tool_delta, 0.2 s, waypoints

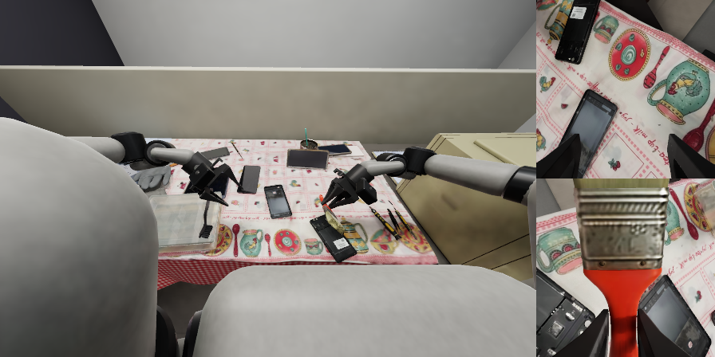R 168 392 294, -68 66 -32, -73 -53 44, 17. L -93 346 291, 70 67 -24, -66 47 -59, 55. Base. Camera 508, 0 70 71, 100 0 0

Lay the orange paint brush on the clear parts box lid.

R508514505488506508483 L512490505510507494501 B500500500
